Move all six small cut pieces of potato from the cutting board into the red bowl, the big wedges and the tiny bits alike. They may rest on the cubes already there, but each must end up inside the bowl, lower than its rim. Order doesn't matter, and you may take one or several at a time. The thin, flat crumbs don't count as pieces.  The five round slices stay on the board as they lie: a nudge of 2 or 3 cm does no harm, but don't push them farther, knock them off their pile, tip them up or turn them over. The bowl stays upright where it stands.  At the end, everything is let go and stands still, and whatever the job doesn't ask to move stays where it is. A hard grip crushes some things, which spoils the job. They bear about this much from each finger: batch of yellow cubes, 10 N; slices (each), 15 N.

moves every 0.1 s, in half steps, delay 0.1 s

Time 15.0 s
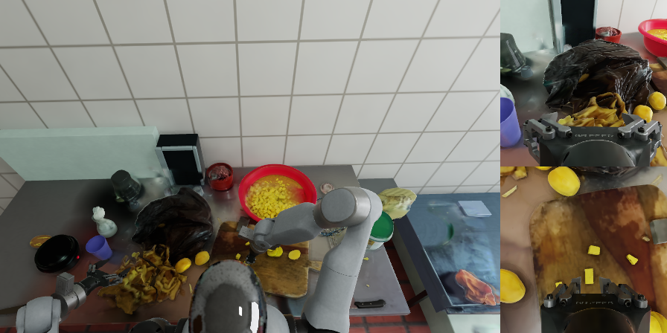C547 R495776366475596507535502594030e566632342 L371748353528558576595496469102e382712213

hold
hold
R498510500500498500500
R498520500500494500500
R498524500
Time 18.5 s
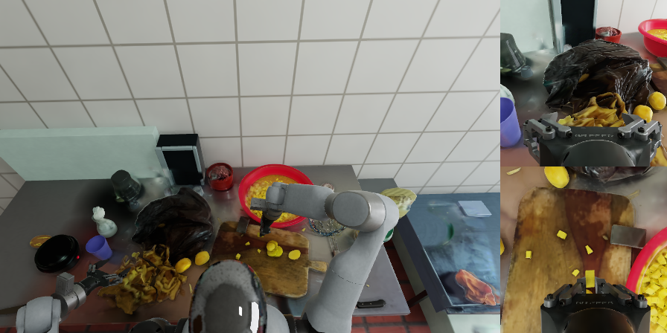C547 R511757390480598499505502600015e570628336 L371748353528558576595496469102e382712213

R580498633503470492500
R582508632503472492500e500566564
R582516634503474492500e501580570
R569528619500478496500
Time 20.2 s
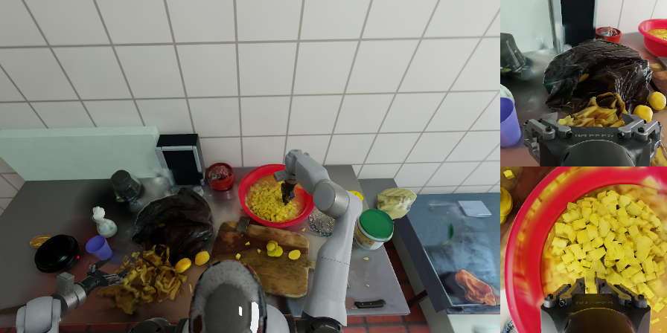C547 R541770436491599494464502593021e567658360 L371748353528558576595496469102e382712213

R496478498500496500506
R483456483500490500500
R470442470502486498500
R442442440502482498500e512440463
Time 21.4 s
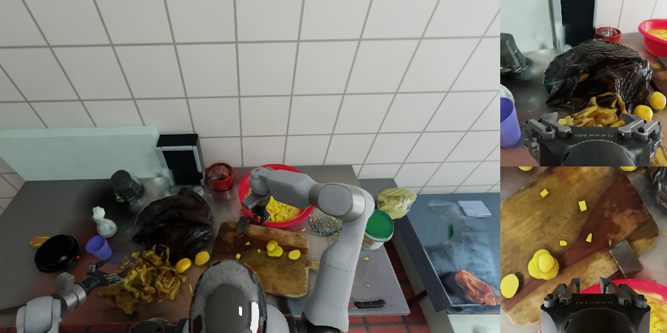C547 R506758398498600496428501570031e564638348 L371748353528558576595496469102e382712213

R416538398502472498500
R432544411502476496500e474528528
R441548424500478496500e481544539
R454552441496484500500
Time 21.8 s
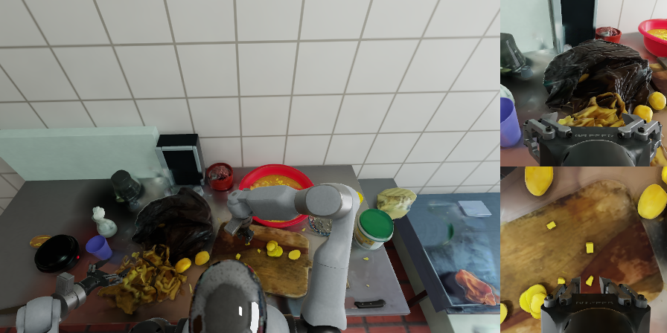C547 R490766381501600499417502555031e557639351 L371748353528558576595496469102e382712213

R469550460498488500500
R487536479500492500500e502542528
R497524488500494500500e518546527
R497512490
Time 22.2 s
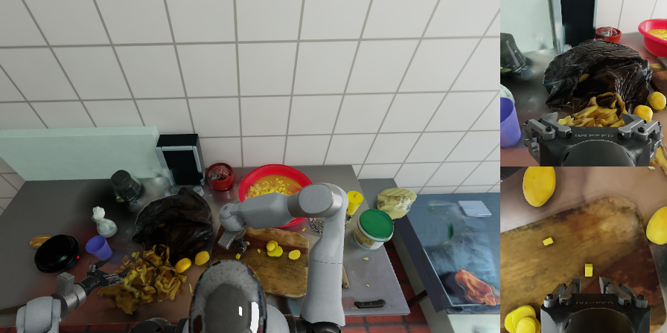C547 R485774375502600499413502549031e554646357 L371748353528558576595496469102e382712213

R498504494
hold
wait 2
R500510498500504500500
R500520496500508500500
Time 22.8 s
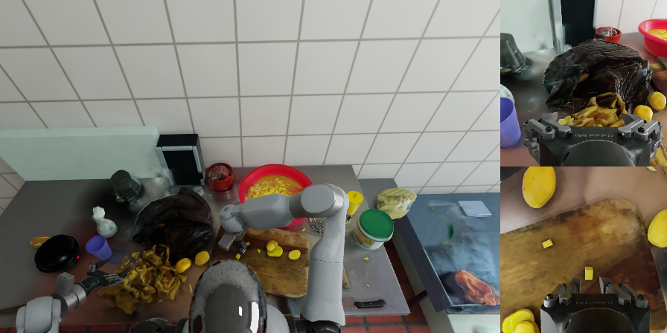C547 R485776374501600499413502549031e556650358 L371748353528558576595496469102e382712213

R500524496e513538519
R502526496e515546521
R498524494
R498520498
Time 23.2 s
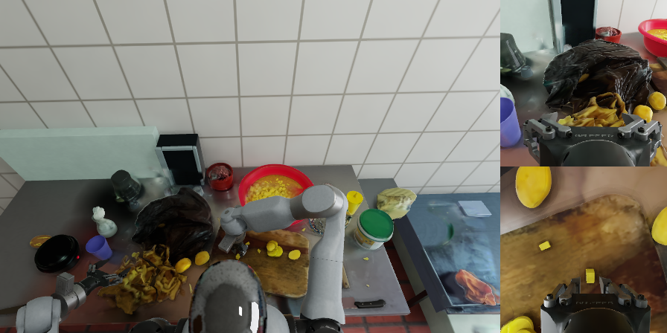C547 R485780374501600499414502551031e557656361 L371748353528558576595496469102e382712213

R498514502500500500489
R500512502500500500489e513534513
R502508502500500500484e519538513
R498504496498502500490
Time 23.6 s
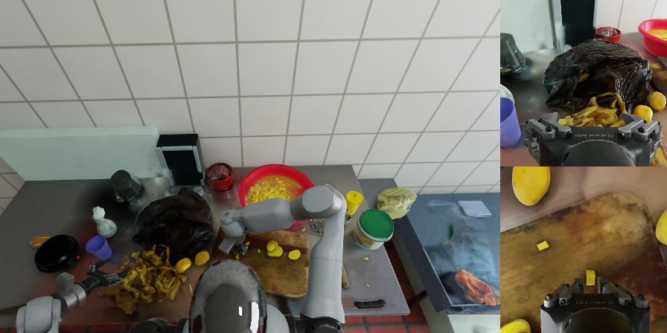C547 R485783374502600499414502551020e558660363 L371748353528558576595496469102e382712213

R498498500500502500494
Re510516505
R498488500e516514503
R498478498
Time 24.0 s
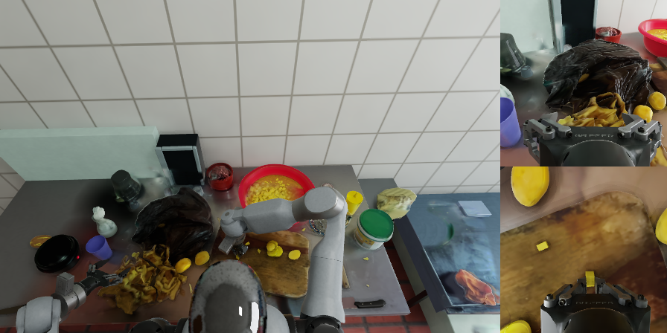C547 R485783374502600499414502551014e560662364 L371748353528558576595496469102e382712213

R498460502
R500448502
R498452502
R500464502e516498495
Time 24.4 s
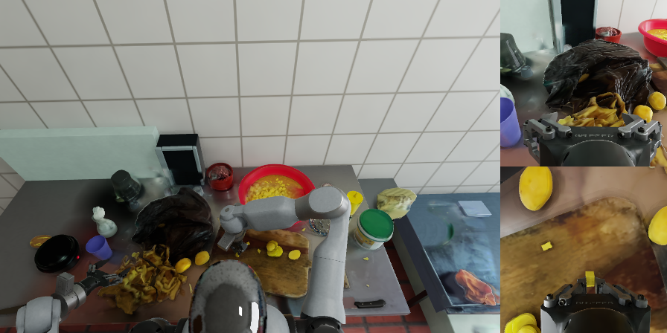C547 R485775374502600498414502552014e562660362 L371748353528558576595496469102e382712213

R500480500e514508501
R498494500
hold
hold
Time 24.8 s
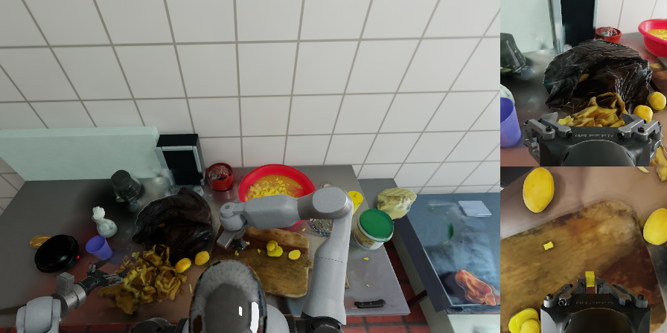C547 R484772374501600499414502552014e564660362 L371748353528558576595496469102e382712213

hold
hold
R504488502
R508476505
R526458528500504500500
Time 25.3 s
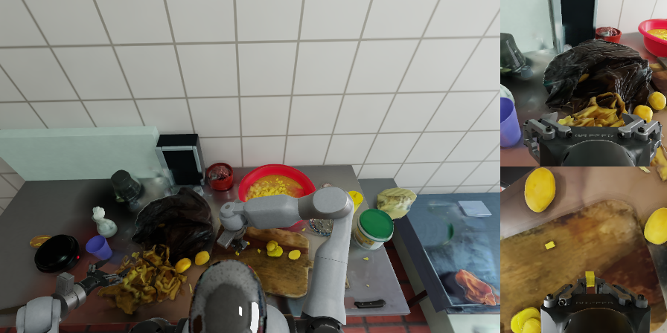C547 R485771374502600498414502552014e566660361 L371748353528558576595496469102e382712213

R543448545500506500500
R567448574502512502500
R584454590500512502500
R600466601500516500500
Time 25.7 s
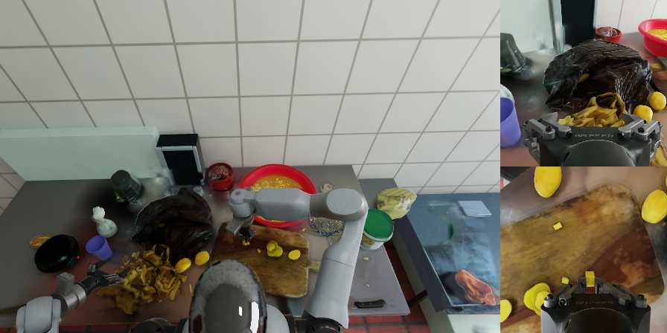C547 R495761383501600498416502555014e574656357 L371748353528558576595496469102e382712213

R600472603502518500500e534476470
R602484601502518500500e524476475
R603488605502518498500
R604504603500516498500
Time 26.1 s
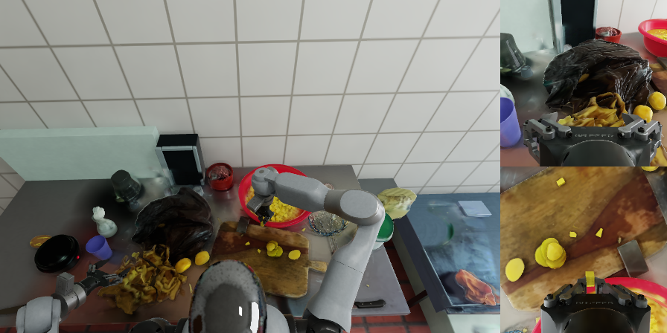C547 R515756403501600498422502563014e582654352 L371748353528558576595496469102e382712213

R604516603502516500500
R593534588500514500500e495514510
R581544575500512500500e485514515
R557550554500510498500
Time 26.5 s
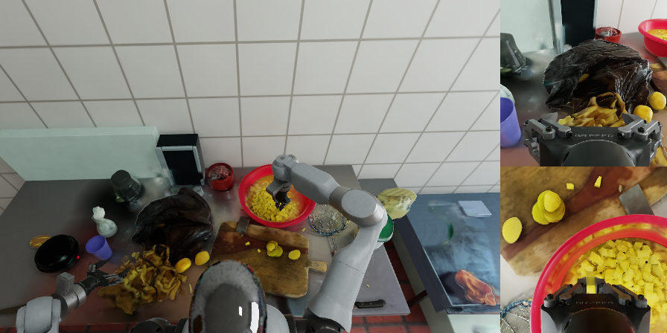C547 R534760422500600498428502570014e584658353 L371748353528558576595496469102e382712213

R536556534500508498500
R515546515
R506530504500502500500
R504512504
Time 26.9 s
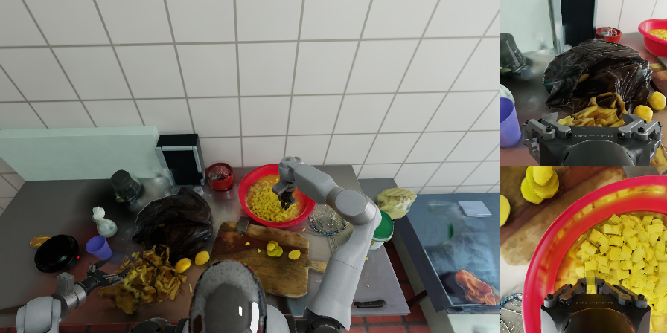C547 R540770427501600498431502573014e582662356 L371748353528558576595496469102e382712213

R504504504e492494501
Re492492501
hold
hold
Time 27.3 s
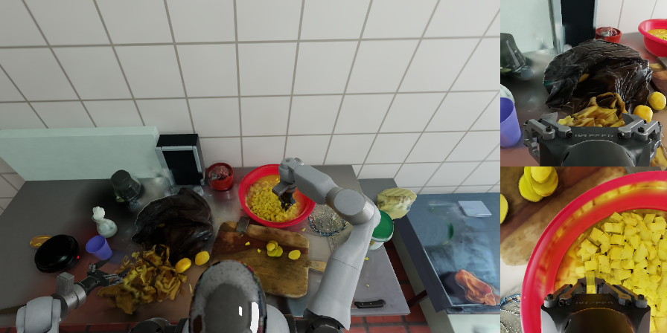C547 R541771428501600498432502573014e581662356 L371748353528558576595496469102e382712213

hold
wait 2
R500498500500500500514
R500498500500500500514
R496486498500502500511
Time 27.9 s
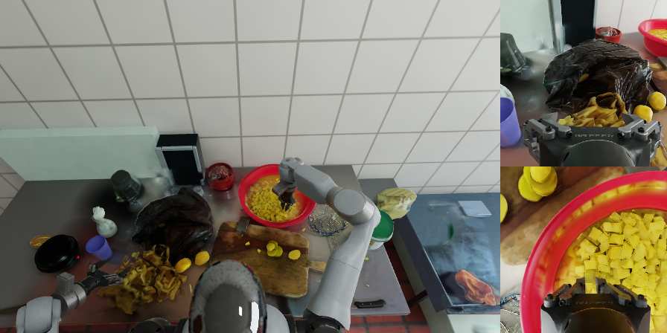C547 R541771428501600498432502573021e581662356 L371748353528558576595496469102e382712213

R494476494
R473456476500506500500
R451442457498508502500
R422442437498508502500e481440477
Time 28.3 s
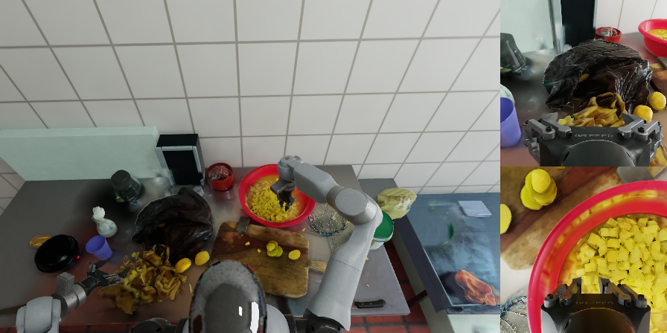C547 R538765425501600498435502576027e581658355 L371748353528558576595496469102e382712213

R407450424500510502500e473438476
R403470414500510500500
R404486410498512502500
R398506409498512502500
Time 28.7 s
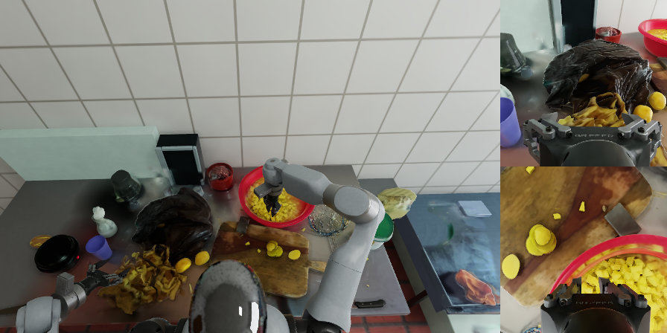C547 R519756410499600497443502582027e577648351 L371748353528558576595496469102e382712213

R397518411498512502500
R413546420498510502500
R426566431498508500500
R455576449496506500500
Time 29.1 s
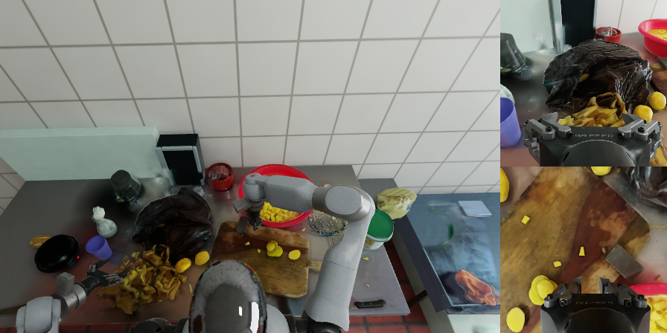C547 R500762395497600498452501588027e571647353 L371748353528558576595496469102e382712213

R472570468496504502500
R491550485e481516515
R497534490e482502507
R502514498
